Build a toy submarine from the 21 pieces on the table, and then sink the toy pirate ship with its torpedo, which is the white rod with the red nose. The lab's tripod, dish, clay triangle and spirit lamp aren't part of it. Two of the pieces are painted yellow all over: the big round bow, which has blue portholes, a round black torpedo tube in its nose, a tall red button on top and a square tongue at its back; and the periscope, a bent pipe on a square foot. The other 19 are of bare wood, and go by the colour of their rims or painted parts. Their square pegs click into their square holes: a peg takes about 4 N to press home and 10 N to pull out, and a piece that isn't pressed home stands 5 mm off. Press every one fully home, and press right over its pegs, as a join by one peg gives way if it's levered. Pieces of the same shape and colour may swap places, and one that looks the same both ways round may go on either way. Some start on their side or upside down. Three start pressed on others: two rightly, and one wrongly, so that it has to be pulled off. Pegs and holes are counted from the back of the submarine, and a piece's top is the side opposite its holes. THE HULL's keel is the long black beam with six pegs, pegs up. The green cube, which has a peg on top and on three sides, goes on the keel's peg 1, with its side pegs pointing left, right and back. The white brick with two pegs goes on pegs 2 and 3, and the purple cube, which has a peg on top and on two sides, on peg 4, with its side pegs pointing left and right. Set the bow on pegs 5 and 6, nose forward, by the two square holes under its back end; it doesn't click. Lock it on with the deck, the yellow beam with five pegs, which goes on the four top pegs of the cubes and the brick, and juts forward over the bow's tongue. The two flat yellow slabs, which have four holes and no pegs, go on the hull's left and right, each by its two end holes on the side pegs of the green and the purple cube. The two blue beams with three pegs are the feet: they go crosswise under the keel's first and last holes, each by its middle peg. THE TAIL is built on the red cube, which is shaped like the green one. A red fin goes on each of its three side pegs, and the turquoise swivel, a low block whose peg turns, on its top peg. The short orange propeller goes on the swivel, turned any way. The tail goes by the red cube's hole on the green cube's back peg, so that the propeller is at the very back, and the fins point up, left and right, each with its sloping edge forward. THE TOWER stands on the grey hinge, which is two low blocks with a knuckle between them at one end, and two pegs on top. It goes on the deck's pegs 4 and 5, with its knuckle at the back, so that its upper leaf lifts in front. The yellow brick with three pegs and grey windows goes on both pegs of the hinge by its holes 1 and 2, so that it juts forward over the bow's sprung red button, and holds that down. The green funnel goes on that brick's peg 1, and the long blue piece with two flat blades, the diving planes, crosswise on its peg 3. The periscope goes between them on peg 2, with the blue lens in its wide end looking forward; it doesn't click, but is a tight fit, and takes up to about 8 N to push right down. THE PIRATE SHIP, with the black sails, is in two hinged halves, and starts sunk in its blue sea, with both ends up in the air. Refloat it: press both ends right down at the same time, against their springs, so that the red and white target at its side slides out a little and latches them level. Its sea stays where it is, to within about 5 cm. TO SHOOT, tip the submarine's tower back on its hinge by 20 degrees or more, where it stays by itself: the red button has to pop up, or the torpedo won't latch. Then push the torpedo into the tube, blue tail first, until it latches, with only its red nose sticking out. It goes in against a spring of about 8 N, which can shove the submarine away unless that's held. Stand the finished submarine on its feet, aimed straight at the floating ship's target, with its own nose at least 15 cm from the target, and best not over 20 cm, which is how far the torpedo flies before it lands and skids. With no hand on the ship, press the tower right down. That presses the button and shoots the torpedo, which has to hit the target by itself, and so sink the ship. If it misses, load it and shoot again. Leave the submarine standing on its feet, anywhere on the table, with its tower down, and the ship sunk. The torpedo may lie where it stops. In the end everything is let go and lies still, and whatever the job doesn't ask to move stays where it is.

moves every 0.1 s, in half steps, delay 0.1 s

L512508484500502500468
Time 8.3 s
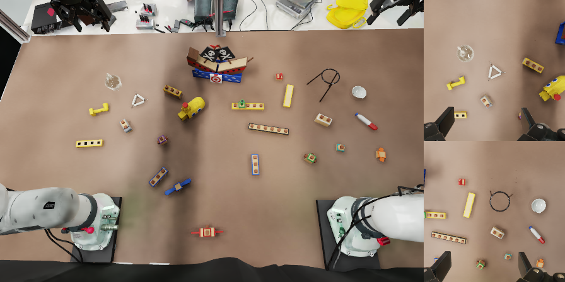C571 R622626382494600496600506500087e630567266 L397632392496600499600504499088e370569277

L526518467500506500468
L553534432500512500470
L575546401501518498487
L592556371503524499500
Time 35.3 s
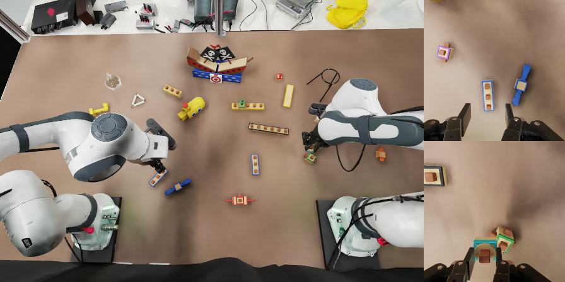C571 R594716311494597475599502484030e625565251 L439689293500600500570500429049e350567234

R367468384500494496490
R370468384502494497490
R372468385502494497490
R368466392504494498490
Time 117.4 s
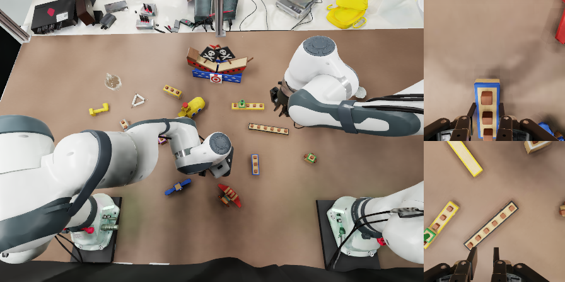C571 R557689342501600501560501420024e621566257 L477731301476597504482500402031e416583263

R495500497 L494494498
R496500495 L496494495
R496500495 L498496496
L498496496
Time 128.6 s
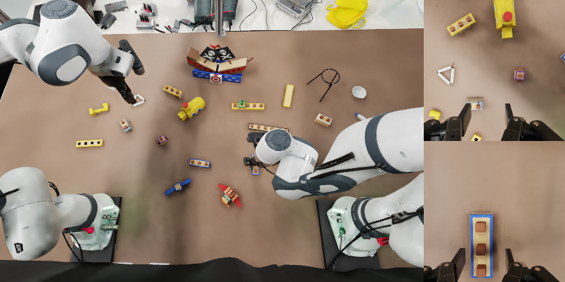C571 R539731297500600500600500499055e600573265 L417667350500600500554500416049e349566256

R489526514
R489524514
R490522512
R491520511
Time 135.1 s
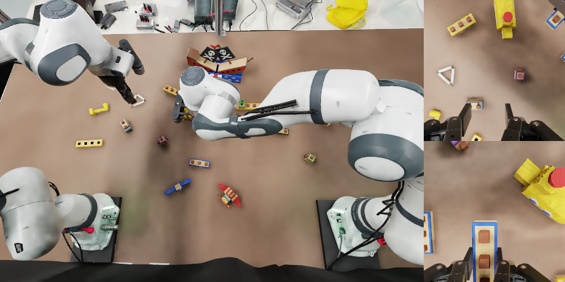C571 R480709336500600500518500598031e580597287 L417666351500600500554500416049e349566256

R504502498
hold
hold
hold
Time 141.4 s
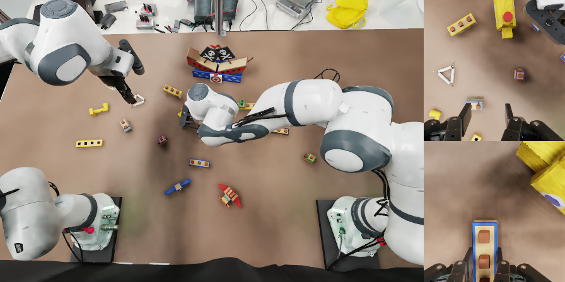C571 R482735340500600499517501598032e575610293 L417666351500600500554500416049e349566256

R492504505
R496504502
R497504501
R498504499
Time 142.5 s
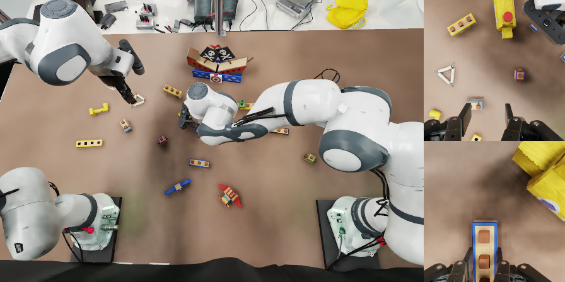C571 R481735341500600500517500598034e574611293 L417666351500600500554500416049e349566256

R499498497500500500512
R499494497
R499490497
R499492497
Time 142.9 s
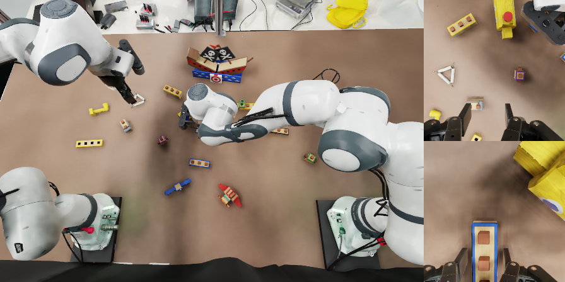C571 R481736341500600500517500599050e574612293 L417666351500600500554500416049e349566256

R499492497
R502492497
R504494498
R504494498
R504494498
R504494498
R504474498
R504456498
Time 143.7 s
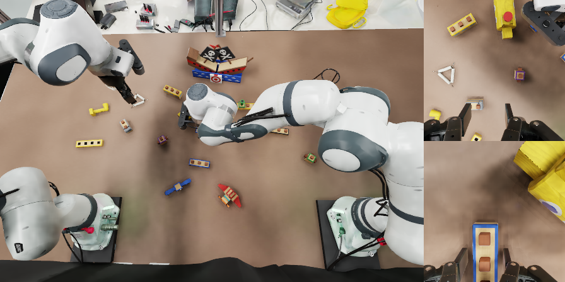C571 R480735341499600500517500598050e574611293 L417666351500600500554500416049e349566256

R507418493
R512388484
R522368457
R532362431
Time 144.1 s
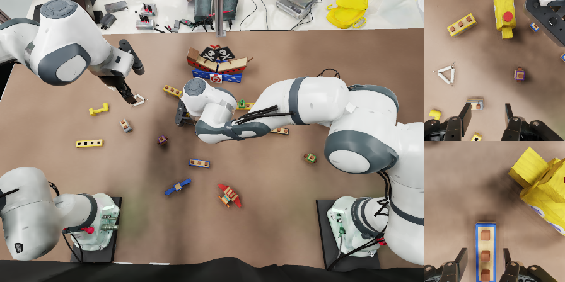C571 R479727341499600501517499599050e575608292 L417666351500600500554500416049e349566256

R544380409494500498500
R550400396492500497500
R551424402492500497500
R549442412492502497500
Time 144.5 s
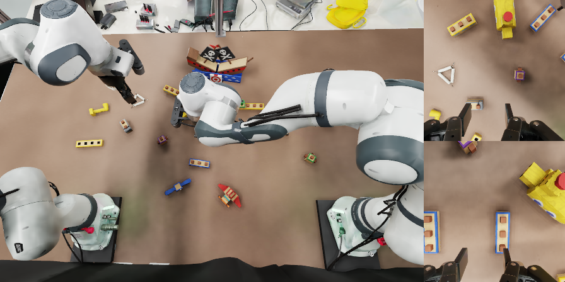C571 R480706331499600503516498599050e582593285 L417666351500600500554500416049e349566256

R541460432492502497500
R536470444491502499500
R526484462493502500500
R520492477493504500500
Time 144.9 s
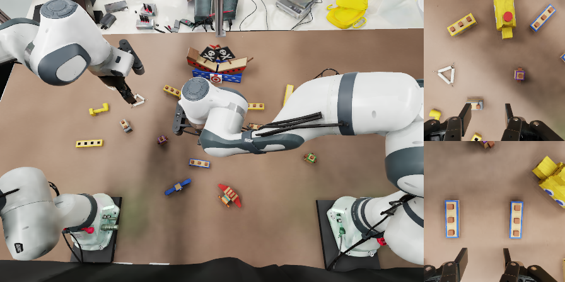C571 R484698322500600503516497599050e587586279 L417666351500600500554500416049e349566256

R515498484493504500500
R510502488493504500500
R509502489492502502500
R509500489492502502500
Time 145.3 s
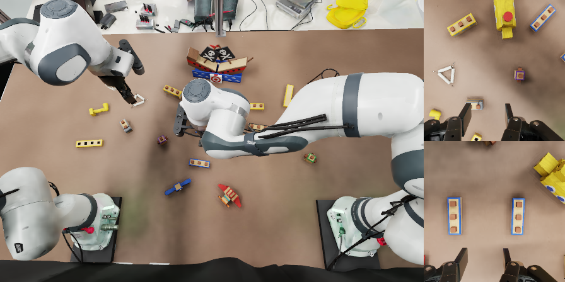C571 R485698321500600503516497599050e588585278 L417666351500600500554500416049e349566256

R507500493494500501500
R506498494
R503496495
R500496496
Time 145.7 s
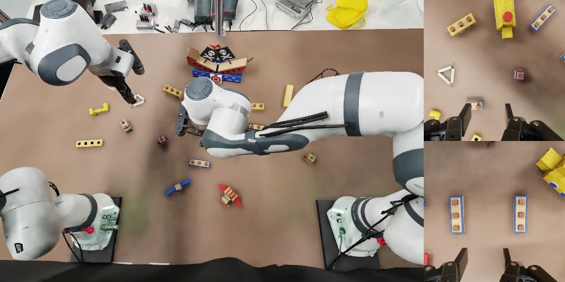C571 R486698320500600500518500598050e588584278 L417666351500600500554500416049e349566256

hold
hold
hold
hold
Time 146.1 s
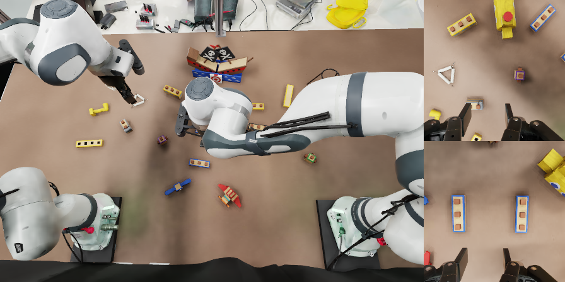C571 R486698319500600500517500599050e589584278 L417666351500600500554500416049e349566256

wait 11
R518506509500502500506
R540510516500502500506
R582518528500502500505
R618520538
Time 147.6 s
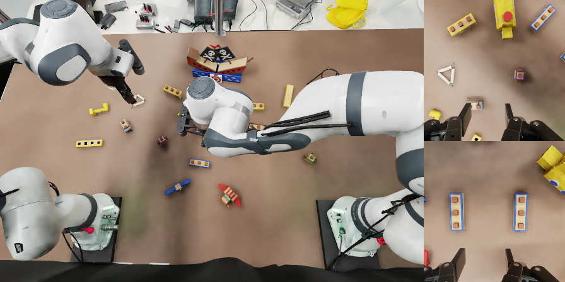C571 R489699321500600499517501599055e590583278 L417666351500600500554500416049e349566256

R655520544
R680518546
R690518545
R692518542
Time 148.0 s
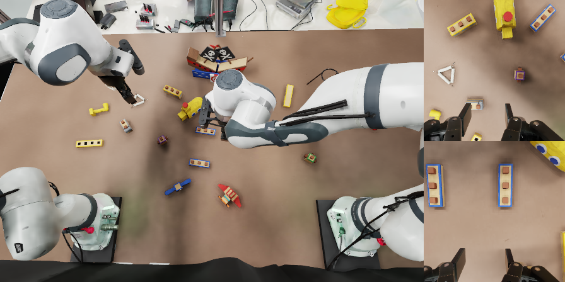C571 R509704329500600498517502598055e598579278 L417666351500600500554500416049e349566256

R687518539
R680518537504502500500
R661518534
R644520530
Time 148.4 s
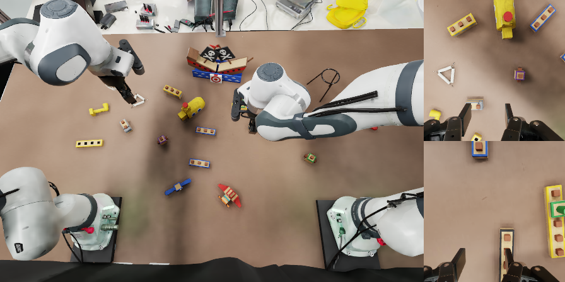C571 R533708336500600498518501598055e607574275 L417666351500600500554500416049e349566256

R614522523
R591526518
R552530507
R526532500
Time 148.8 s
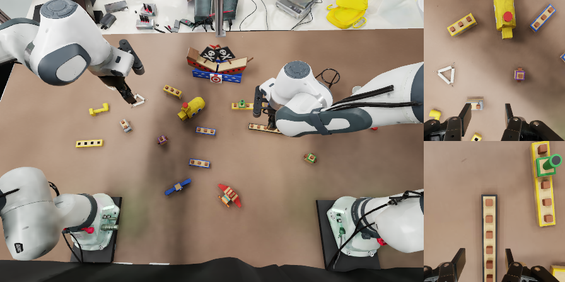C571 R554713342500600499519501598055e613572273 L417666351500600500554500416049e349566256

R505522496
R497516498
R494510501
R493508503
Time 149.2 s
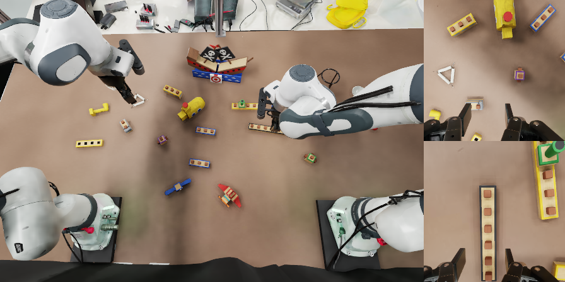C571 R558716341500600500519500598055e613572274 L417666351500600500554500416049e349566256

R493506503
R493506503
R493506503
R494506501
R496504502
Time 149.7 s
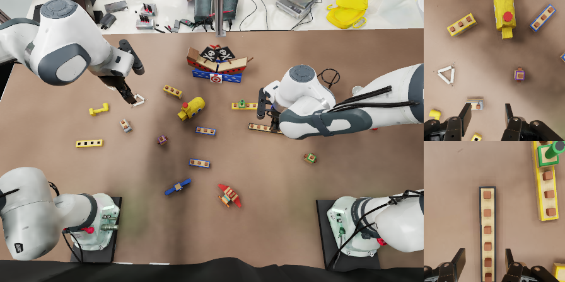C571 R557717341499600500519500598055e613572275 L417666351500600500554500416049e349566256

hold
R500500504
R501498506
R501498506
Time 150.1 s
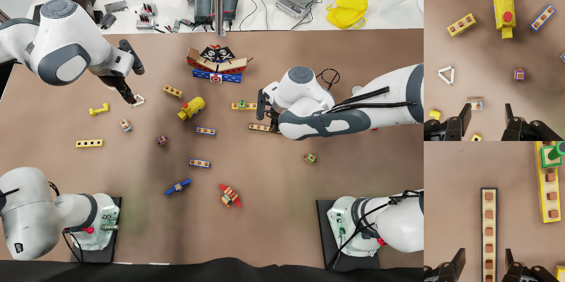C571 R557718341499600500518500598055e613572275 L417666351500600500554500416049e349566256

R500498504
hold
hold
hold
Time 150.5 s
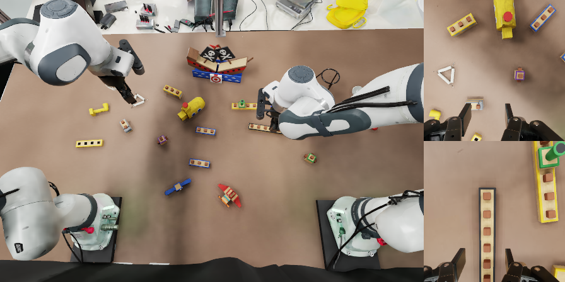C571 R557717342500600500518500598055e613572275 L417666351500600500554500416049e349566256

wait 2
R501512498
R501526498
R500536500
R497542501
R497544501
R494540501
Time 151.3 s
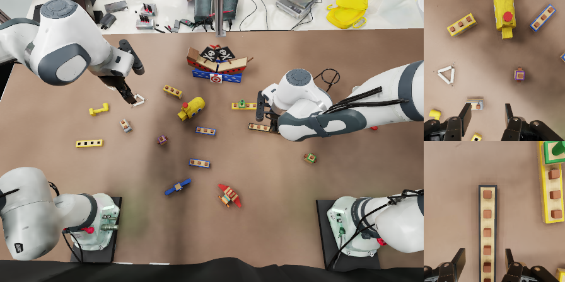C571 R557721341500600500518500598055e612574277 L417666351500600500554500416049e349566256

R496536502
R495532504
R496530502
R496528502
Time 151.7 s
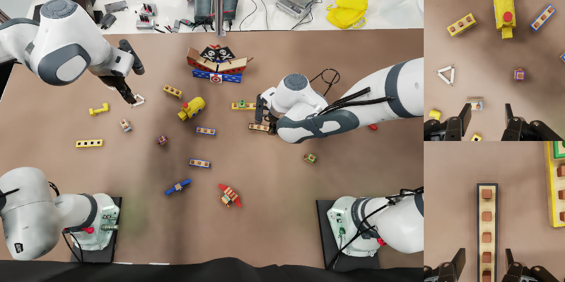C571 R557728341501600500518500598055e610576282 L417666351500600500554500416049e349566256

R494526501
R494524501
R496516502
R496514502
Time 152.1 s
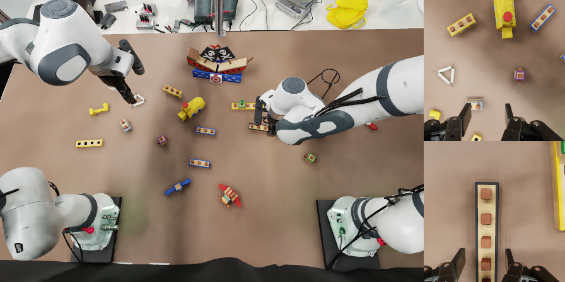C571 R557732341501600499518500598055e608578285 L417666351500600500554500416049e349566256

R496512502501504503500
R496512502
R496512502
R496510502
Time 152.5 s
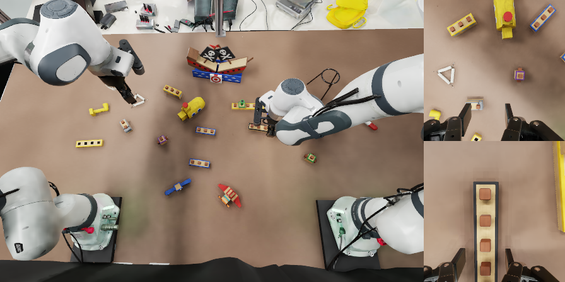C571 R557734341500600499518501598055e607580286 L417666351500600500554500416049e349566256

R496508502
R496504502
hold
hold
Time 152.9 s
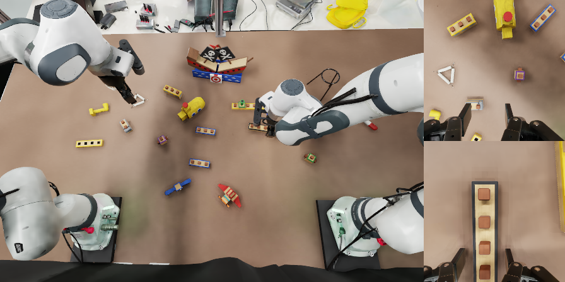C571 R557735341500600499519501598055e607580287 L417666351500600500554500416049e349566256

hold
R500498500500500500460
R501500498500500500460
R501500498500500500460
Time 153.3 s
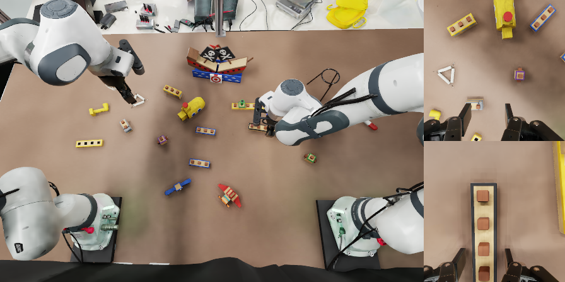C571 R556735342500600499519501598046e607580288 L417666351500600500554500416049e349566256

R501500498500500500462
R501500498500500500468
R501500498500500500468
R501500498500500500468
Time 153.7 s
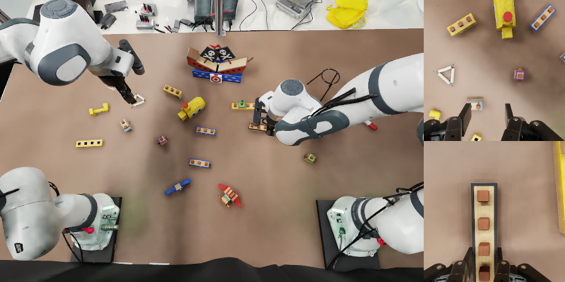C571 R556735342500600499519501598032e607580288 L417666351500600500554500416049e349566256

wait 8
R501478498
R501454498
R472424492500490500490
R444396483500478500490
R399396469498452499490
R367408460498428499490
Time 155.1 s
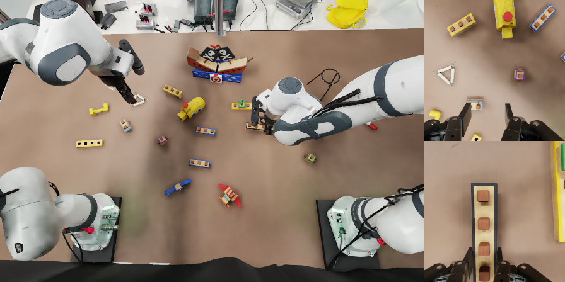C571 R551729341499600501513499599032e607578284 L417666351500600500554500416049e349566256

R352434457497412498490
R349458458497404498490
R354474464496400495490
R356486472496398495490
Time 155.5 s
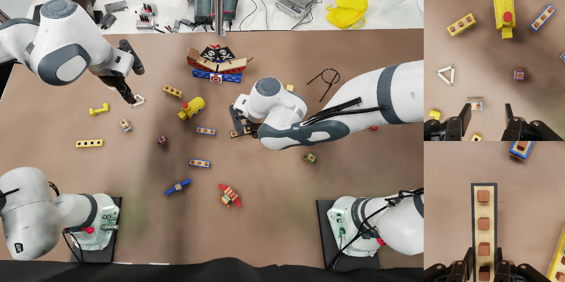C571 R533718334499600502477498597032e605576280 L417666351500600500554500416049e349566256

R354490476495398497490
R351492476493396496490
R345490475493398496490
R339488473493400496490
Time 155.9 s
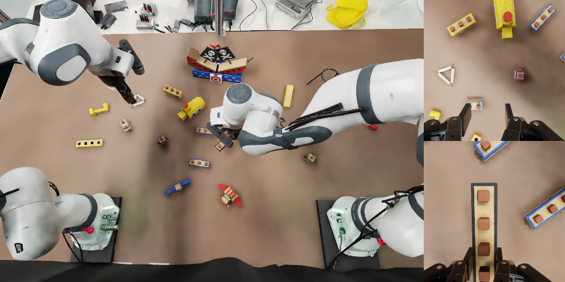C571 R510715328500600502427498568032e598582284 L417666351500600500554500416049e349566256

R342492473495412497490
R348496474495424497490
R374514481495444497490
R400530489495460497490
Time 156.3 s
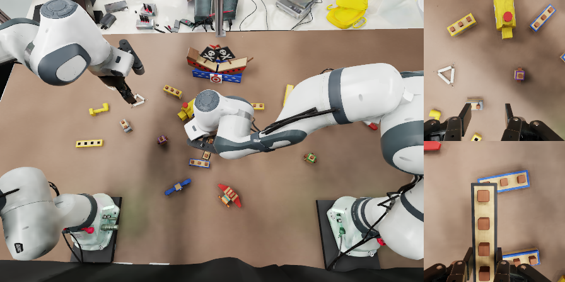C571 R488714322500600502405499531032e588591289 L417666351500600500554500416049e349566256

R437540498495476497490
R466544505495486497490
R486528510495492497490
R494510513495494497490
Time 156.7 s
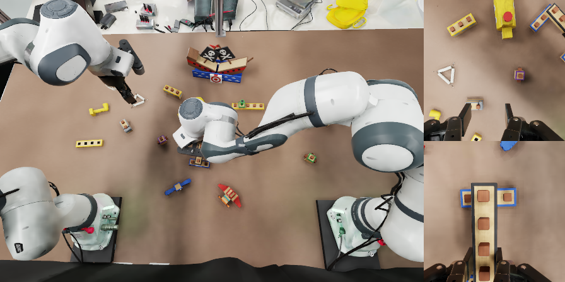C571 R479721320500600501402500520032e581600291 L417666351500600500554500416049e349566256

R492494512497494498490
R492486509
R494486506
R497488505
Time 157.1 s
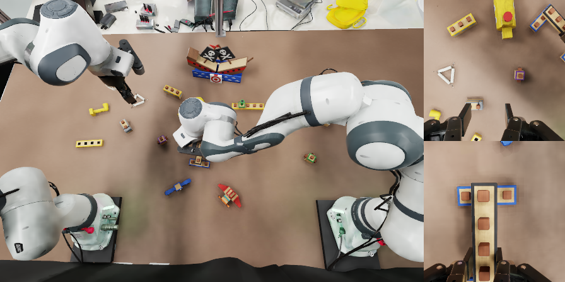C571 R478723321500600501402500520032e581602292 L417666351500600500554500416049e349566256

R497490501
R497494498
R496498495
R497502493
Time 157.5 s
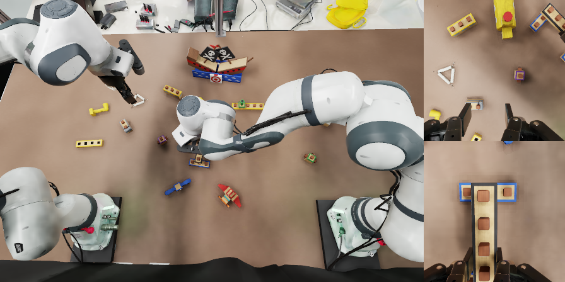C571 R478721322502600501402501517032e580602292 L417666351500600500554500416049e349566256

R499502494
R500502496
hold
hold
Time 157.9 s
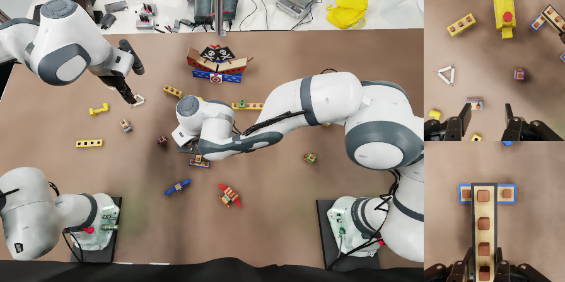C571 R478721321502600501402502517032e580602292 L417666351500600500554500416049e349566256

hold
hold
hold
hold
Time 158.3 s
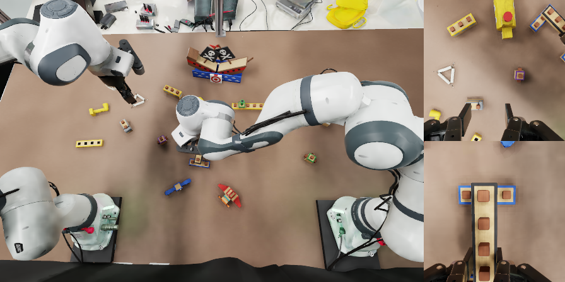C571 R478721321502600500402502518032e580602292 L417666351500600500554500416049e349566256

hold
Re503498499
R502500501e500498500
Re500500500
Re500500500
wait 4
R501508498
R502516497
R502522497
R500526496501500503490
R499528497
R497526501
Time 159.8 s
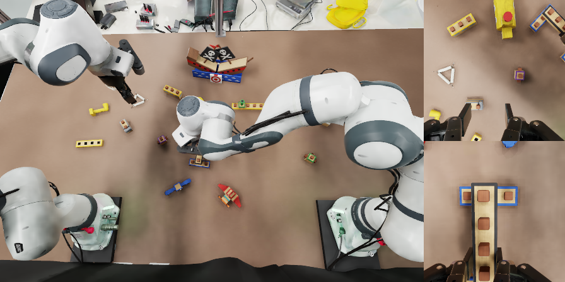C571 R478723320502600499402502517032e580603293 L417666351500600500554500416049e349566256

R498524503
R498522506
R498520506
R497520505
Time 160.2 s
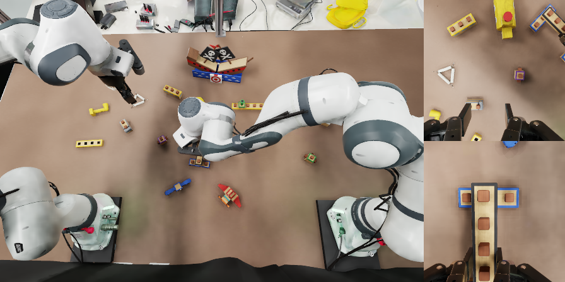C571 R478725320502600498402502518032e580603293 L417666351500600500554500416049e349566256

R497518505
R497518505
R497516505
R498516506
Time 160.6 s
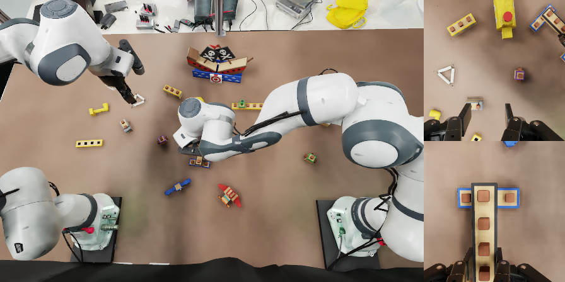C571 R478725320501600498402502518032e580604293 L417666351500600500554500416049e349566256

R497516508
R497516508
R496516507
R497514505
R497514505
R496514507
R496516507
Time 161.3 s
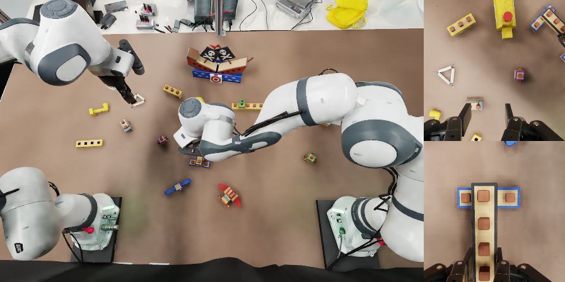C571 R478726320501600498402502518032e580604294 L417666351500600500554500416049e349566256

R498516506
R500512504
R500508504
R498506503
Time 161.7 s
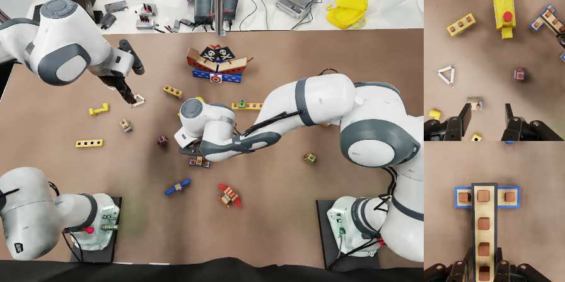C571 R478728320500600498402501518032e579605294 L417666351500600500554500416049e349566256

R498506503
R498506503
R499506502
R499508502
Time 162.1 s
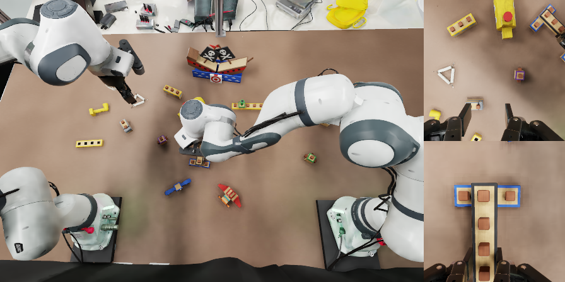C571 R478728321500600499401500517032e579605294 L417666351500600500554500416049e349566256

R500510500
R502510501
R502510501
R502508501
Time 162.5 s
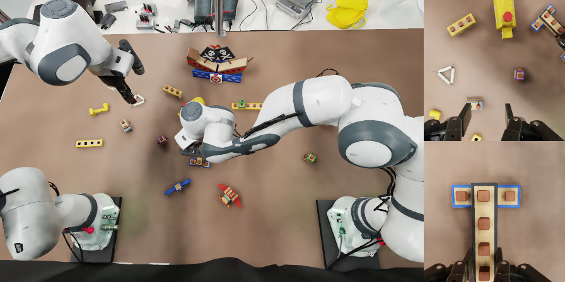C571 R478730321500600500401500517032e579606294 L417666351500600500554500416049e349566256

R502510501
R503514499
R503518499
R503522499
R506526499
R506530499
R506532499498500499490
R506530499
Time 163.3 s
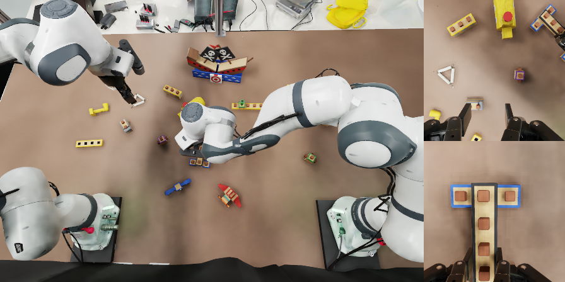C571 R478730321500600500401500517032e579606294 L417666351500600500554500416049e349566256

R506530499
R506528499
R506526499
R506524499
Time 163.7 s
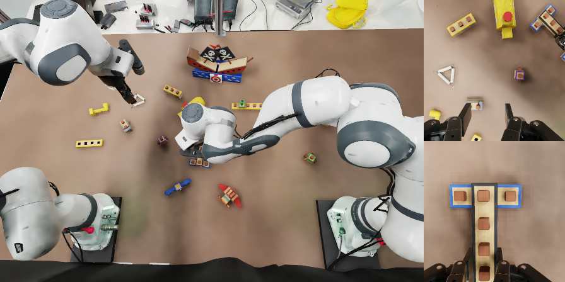C571 R478731321500600500401500517032e579606294 L417666351500600500554500416049e349566256

R506524499
R506524499
R506524499
R506524499
R506524499
R507528497
R508534495
R509538496
R510544495
R510542495
R510542495
R510542495
R510542495
R510542495
R510542495
R510542495
R510542495
R510542495
R510542495
R508532495
R507520497
R503510499
R500498500500500500490
R500498500500500500518
R500498500500500500518
R502498501500500500518
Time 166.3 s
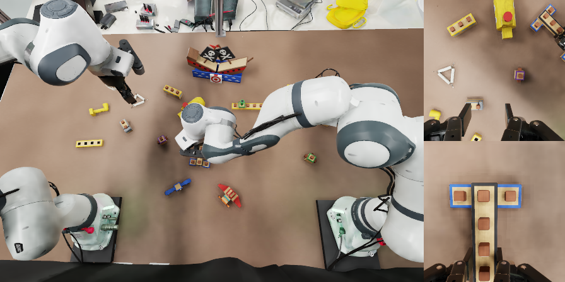C571 R478731321500600501401500517035e579606294 L417666351500600500554500416049e349566256

R502498501500500500512
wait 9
R502476501
R501452498
R521412497500508500528
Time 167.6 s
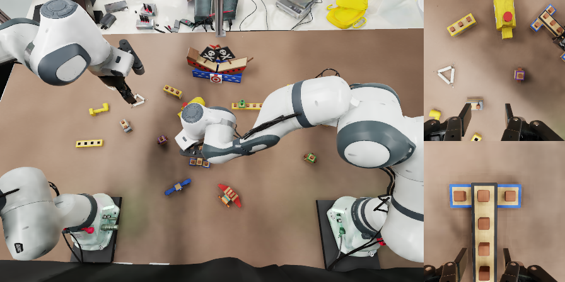C571 R478731321500600501401500517050e579606294 L417666351500600500554500416049e349566256

R543380492498518499528
R596388483494548498527
R643408473489574498515
R670444468487590499500
